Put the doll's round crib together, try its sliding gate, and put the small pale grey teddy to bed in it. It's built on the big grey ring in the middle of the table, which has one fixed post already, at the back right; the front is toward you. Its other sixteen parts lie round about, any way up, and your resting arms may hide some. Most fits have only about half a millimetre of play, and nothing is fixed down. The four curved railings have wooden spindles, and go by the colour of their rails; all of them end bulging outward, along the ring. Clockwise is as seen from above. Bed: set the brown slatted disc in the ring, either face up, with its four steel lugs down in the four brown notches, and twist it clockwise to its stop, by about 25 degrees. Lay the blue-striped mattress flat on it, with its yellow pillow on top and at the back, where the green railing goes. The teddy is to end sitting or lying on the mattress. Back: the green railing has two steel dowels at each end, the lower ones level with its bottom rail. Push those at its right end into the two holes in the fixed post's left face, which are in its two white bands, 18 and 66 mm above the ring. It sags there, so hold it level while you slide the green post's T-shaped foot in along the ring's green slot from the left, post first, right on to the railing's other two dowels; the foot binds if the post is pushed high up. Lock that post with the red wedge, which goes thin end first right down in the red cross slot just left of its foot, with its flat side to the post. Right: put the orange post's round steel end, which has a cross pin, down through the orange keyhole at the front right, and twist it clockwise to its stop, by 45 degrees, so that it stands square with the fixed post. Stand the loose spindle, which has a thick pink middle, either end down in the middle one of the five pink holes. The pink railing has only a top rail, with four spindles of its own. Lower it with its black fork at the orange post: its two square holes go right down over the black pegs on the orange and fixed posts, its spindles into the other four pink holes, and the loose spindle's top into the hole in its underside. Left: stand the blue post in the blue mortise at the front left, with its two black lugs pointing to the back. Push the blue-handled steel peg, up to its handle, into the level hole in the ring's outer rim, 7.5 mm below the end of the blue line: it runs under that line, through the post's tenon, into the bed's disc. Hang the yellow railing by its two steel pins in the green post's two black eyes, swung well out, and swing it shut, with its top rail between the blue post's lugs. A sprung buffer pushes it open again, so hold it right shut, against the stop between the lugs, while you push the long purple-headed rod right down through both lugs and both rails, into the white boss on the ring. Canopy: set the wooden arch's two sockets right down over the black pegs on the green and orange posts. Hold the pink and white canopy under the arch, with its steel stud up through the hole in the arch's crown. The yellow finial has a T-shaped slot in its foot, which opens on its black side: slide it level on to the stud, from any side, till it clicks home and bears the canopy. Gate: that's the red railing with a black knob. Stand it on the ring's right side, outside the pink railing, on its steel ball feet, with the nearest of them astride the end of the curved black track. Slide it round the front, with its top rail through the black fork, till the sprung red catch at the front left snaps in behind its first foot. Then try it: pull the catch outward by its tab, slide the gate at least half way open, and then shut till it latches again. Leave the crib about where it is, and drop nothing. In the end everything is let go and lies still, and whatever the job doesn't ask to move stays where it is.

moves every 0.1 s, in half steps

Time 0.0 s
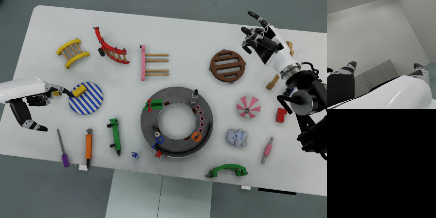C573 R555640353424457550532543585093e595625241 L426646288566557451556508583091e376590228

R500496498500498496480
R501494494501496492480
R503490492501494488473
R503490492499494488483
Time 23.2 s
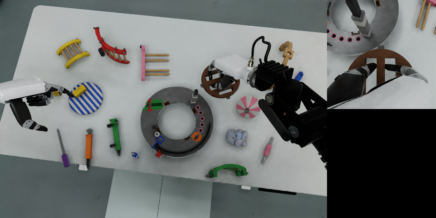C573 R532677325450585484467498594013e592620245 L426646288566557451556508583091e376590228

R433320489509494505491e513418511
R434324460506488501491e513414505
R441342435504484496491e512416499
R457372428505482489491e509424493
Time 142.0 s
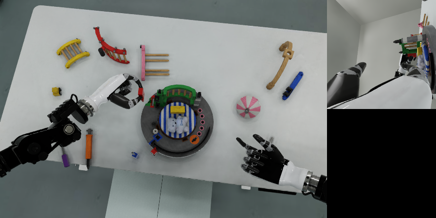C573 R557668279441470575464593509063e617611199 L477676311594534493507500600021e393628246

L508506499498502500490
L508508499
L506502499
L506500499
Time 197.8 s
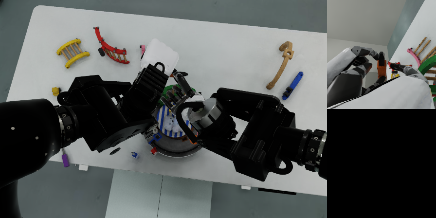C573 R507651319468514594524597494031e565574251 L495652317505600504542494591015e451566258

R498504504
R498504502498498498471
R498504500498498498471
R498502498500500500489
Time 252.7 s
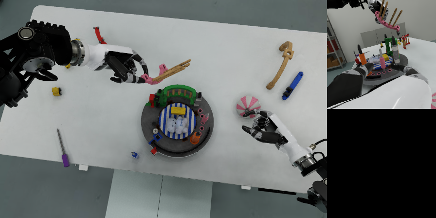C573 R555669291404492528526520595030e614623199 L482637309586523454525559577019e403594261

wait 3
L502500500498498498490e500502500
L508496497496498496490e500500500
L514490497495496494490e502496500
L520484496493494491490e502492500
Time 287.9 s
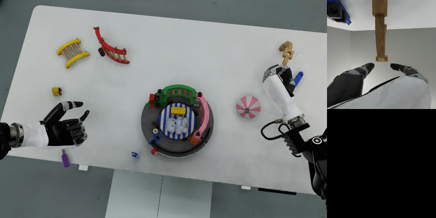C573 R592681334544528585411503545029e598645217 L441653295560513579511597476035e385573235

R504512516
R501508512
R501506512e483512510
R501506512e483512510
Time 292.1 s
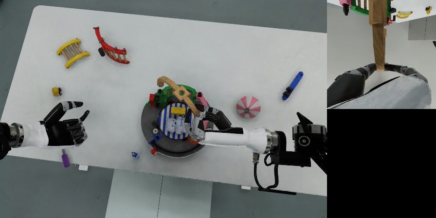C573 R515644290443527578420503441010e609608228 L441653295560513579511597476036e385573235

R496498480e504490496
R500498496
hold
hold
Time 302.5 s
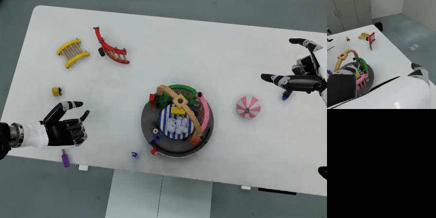C573 R555611310427539557559493580086e611580208 L441653295560513579511597476036e385573235

R519490554520494480500e494498525
R520494558522490474500e493498531
R516500561523486470500e491500535
R514510561523484464500e490502539
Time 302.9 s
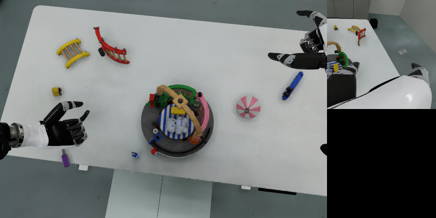C573 R559609321431543558548467581086e609580214 L441653295560513579511597476036e385573235

R508524558520478458500e488504541
R499540550518474454500e486508544
R494560541515470450500e486512546
R487584529509464447500e484516546
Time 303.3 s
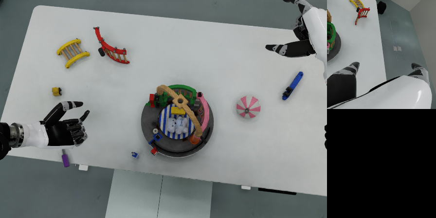C573 R557617330437558551515444582087e607582222 L441653295560513579511597476036e385573235

R487606515503460445500e484518546
R488624501499458444500e484522546
R495638486493456444500e484524544
R501648472487456445500e484526542
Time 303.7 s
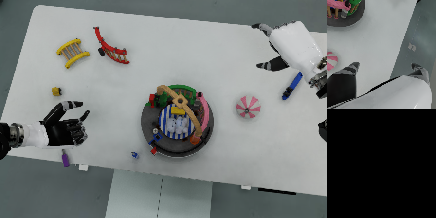C573 R555642328452582532466449579087e604586230 L441653295560513579511597476036e385573235

R512650461483456447500e484528538
R521646450479458452500e483530534
R531636445476462456500e485528530
R537622442476466460500e486526525
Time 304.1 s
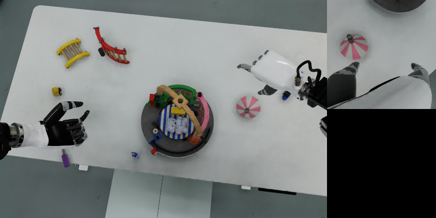C573 R561671317477597508431478569087e601591237 L441653295560513579511597476036e385573235

R539602446479472466500e488522521
R536580452481478474500e490518517
R527556465486484481500e491514513
R516534480493490487500e495510509
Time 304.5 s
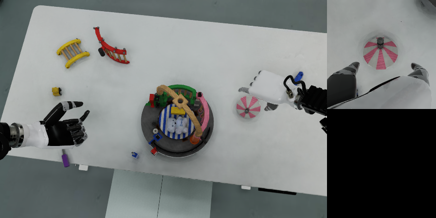C573 R568685308494600495420498559087e599594239 L441653295560513579511597476036e385573235

R505516491497496494500e498504504
R500504498
hold
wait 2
R498512500
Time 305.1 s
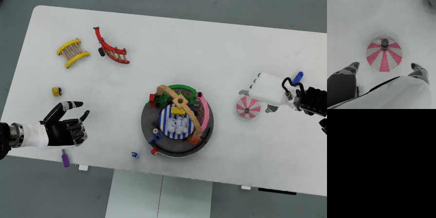C573 R568687308495600494419500559087e599595240 L441653295560513579511597476036e385573235

R496522500
R498524498
R500516500
R500514500
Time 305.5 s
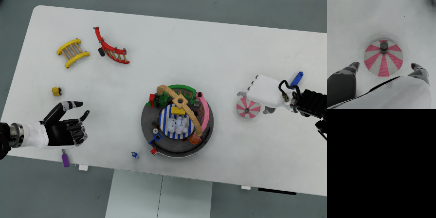C573 R568690308495600494419500559087e599597241 L441653295560513579511597476036e385573235

R500516500
R498518498
R500512500
R500508500
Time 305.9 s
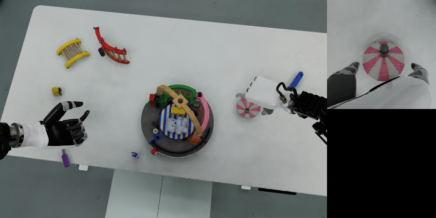C573 R568693307495600494419500559087e598599242 L441653295560513579511597476036e385573235

R500508500
R500506500500498500460
R500502500500498500460
R500502500500500500460
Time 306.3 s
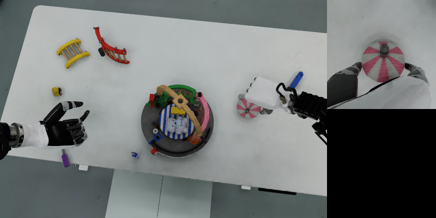C573 R568693307495600494419500558071e598599242 L441653295560513579511597476036e385573235

R498500500500500500460
R498500500500500500460
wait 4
R494474499498500502490
R488446499496502504490
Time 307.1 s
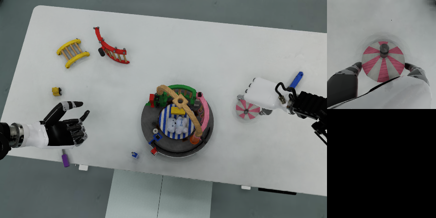C573 R566691306494600492419500558071e598597242 L441653295560513579511597476036e385573235

R466420503489508513490
R444412503482510520490
R432410503482510522490
R432412503482512522490
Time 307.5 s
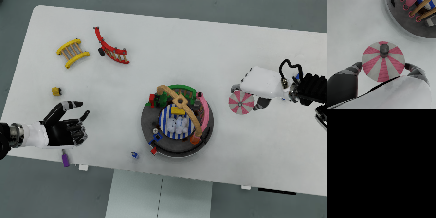C573 R555674306480596480424498565072e597590240 L441653295560513579511597476036e385573235

R430414501480512522490
R430414501480510522490
R430414499480510524490
R432412501480510524490
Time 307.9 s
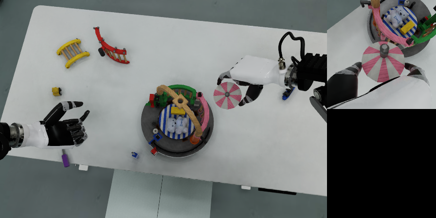C573 R541657306462587467430497572072e595585241 L441653295560513579511597476036e385573235

R432414501480510522490
R430414501480510522490
R458448502489506513490
R488480505e504504500
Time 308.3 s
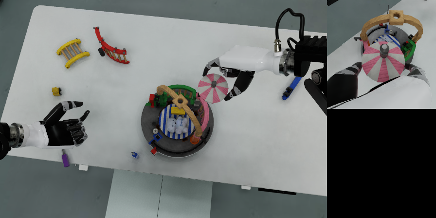C573 R530644306451578460434497575072e592583242 L441653295560513579511597476036e385573235

R502498504e508508497
R504498504
R504498504
R504496504
R504498504
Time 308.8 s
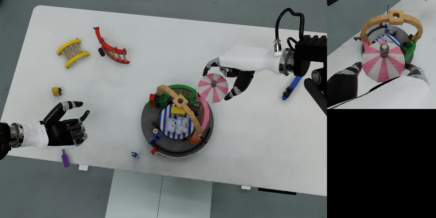C573 R530644306451578460434497575072e593584242 L441653295560513579511597476036e385573235

hold
hold
hold
R496502498e502502500
R485510493498498500490e502514504
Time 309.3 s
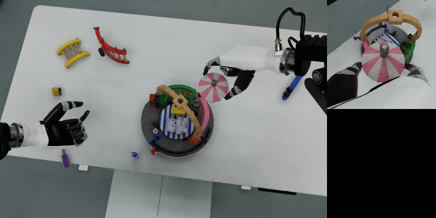C573 R530644306451578461434497575072e593585242 L441653295560513579511597476036e385573235

R475522488496494500490e503528510
R464530483492494503490e503544514
R456534482490494505490e502554516
R456534482493494507490e501564514
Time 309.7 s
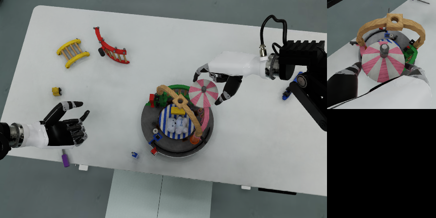C573 R524648304451576456432498573072e594591244 L441653295560513579511597476036e385573235

R458534486493496507490e503570512
R465530489493500507490e501572508
R473526495493502509490e500570502
R482524498493504509490e502566498
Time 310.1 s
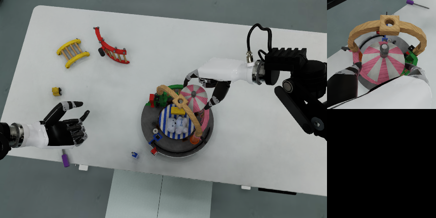C573 R518654302448571453432498573072e594606245 L441653295560513579511597476036e385573235

R490522501495506507490e500556496
R494516501496506504490e501542494
R496510498496504504490e502526496
R496504496e500512498
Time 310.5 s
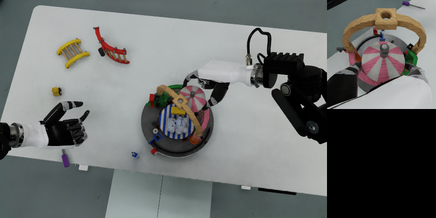C573 R518657303444569454435498576072e595613245 L441653295560513579511597476036e385573235

R496502498
hold
R496500498
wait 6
R489506493498500502490
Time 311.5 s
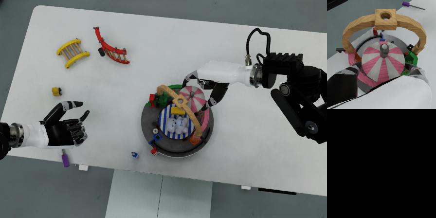C573 R517657303444568453435498576072e594614245 L441653295560513579511597476036e385573235

R479510486494500505490
R485508489494500505490
R487504489
R485502489
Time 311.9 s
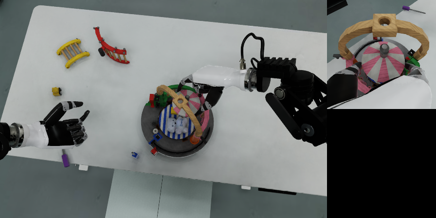C573 R513658300442565451435498576072e594616244 L441653295560513579511597476036e385573235

R485502487498500502490
R491502495
R493502495
R489500493e504490500
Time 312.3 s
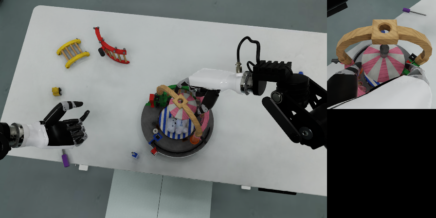C573 R511658298441564451434498576072e594617244 L441653295560513579511597476036e385573235

R489498491e504490500
R493500495
R496498496
hold
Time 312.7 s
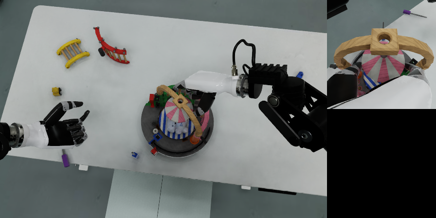C573 R509658297442564450434499575072e594616244 L441653295560513579511597476036e385573235

hold
R502500504
R502500504
hold
R502494502
R502488500
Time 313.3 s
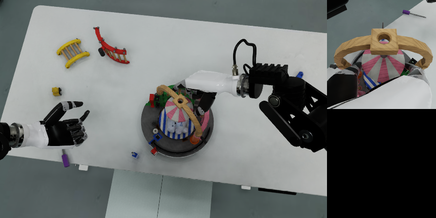C573 R509658297441564451435498576072e595616244 L441653295560513579511597476036e385573235

R500484500
R500484500
R500484500
R500484500
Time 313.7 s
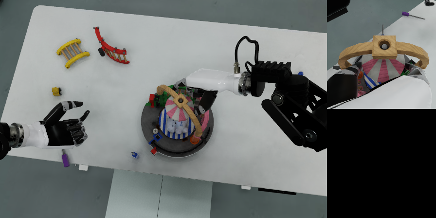C573 R509655297441564451435498576072e595614244 L441653295560513579511597476036e385573235

R500484500
R500484500
R500484500
R500484500e502478502
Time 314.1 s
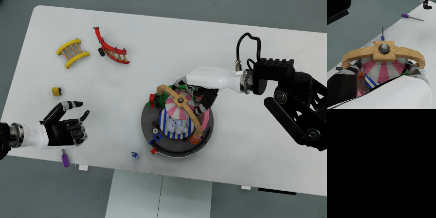C573 R509652297441564451435498576072e595613244 L441653295560513579511597476036e385573235

R500490500e502480502
hold
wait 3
L500502500e500500500
L498502502502502502500e500502502
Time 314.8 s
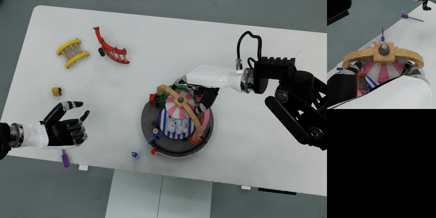C573 R509651297441565451435498576072e595611244 L441653295560512579511597477036e385573235

L496506504505506506500e500502504
L495508509509508509500e501504506
L493512511509510511500e501506506
L491514513512512515500e501508508
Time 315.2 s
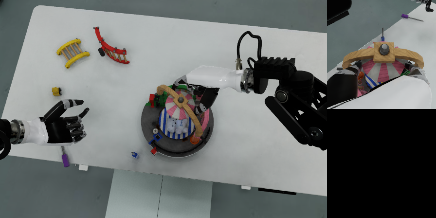C573 R509651297442565451435498576072e595611244 L441654297565511575503599483036e386574236

L487518513514514517500e501508510
L487518515516516519500e501510510
L488518519518518520500e501512512
L486520521520518520500e501514512
